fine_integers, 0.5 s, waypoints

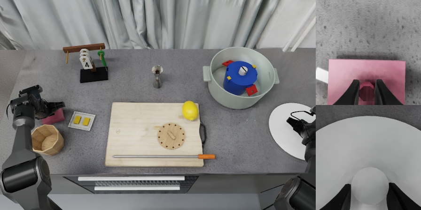R 353 -575 51, 53 -42 -73, -62 -78 -1, 37. L 425 456 46, 35 13 -93, 36 -93 1, 14. Camera 3 -2 870, 48 1 -87, 0 -100 -1
35299,-57516,5121,25679,-9043,10121,3725,42525,45600,4577,-29754,-5504,-5744,1391

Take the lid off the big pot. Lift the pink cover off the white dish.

35800,-58391,4379,25272,-9078,10626,2242,42490,45610,4565,-29757,-5463,-5719,802
